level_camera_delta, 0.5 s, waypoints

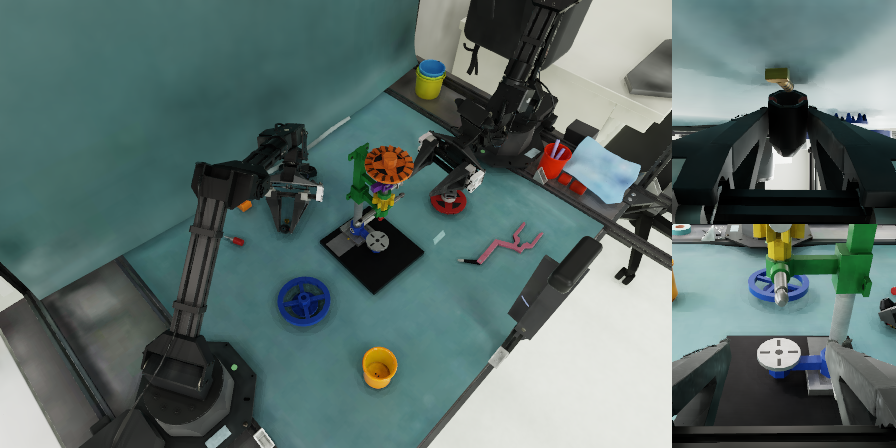R 175 676 612, -76 15 -63, -64 -3 77, 55. L -112 797 595, -9 62 -78, 99 0 -11, 22. Camera 824, 0 80 60, 100 0 0

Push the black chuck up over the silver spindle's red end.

R500500500500500500501 L501491502501500500485
